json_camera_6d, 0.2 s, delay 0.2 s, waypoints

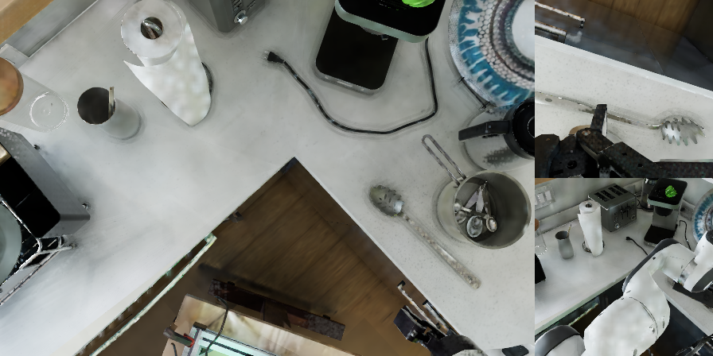R 284 259 697, 3 -9 100, -88 -47 -1, 87. Camera 953, 0 -8 -100
{"arm": {"position": [0.284, 0.259, 0.697], "rotation": [-0.470, 0.878, 0.093, -0.882, -0.471, -0.013], "gripper": 0.087}}

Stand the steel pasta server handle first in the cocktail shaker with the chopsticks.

{"arm": {"position": [0.288, 0.228, 0.719], "rotation": [-0.302, 0.953, 0.009, -0.953, -0.302, 0.032], "gripper": 0.060}}
